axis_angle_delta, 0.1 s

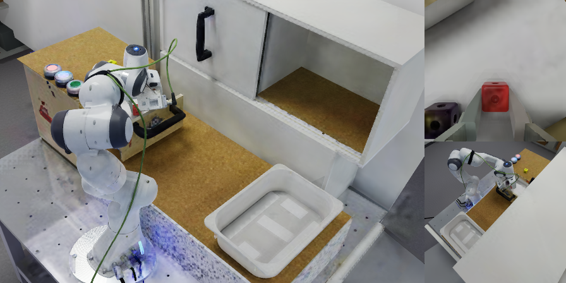R 296 -321 140, 23 -14 -96, -51 -86 0, 33. Camera -920 620 1294, 49 -58 -65, -73 -68 5

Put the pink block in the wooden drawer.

position: 0.8 -0.2 -0.1; rotation: 0.12 0.41 0.91 1.1; gripper: 2.3
